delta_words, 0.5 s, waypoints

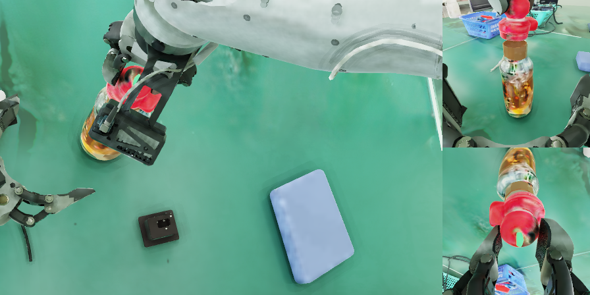R 120 626 272, 0 100 1, -93 -1 37, 41. L 42 679 199, 74 -12 66, 66 0 -75, 121. Camera 852, 32 90 28, 94 -33 0

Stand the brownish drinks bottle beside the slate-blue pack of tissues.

R right 1 down 16 near 1 tipaway 0 close 41 L tipaway 0
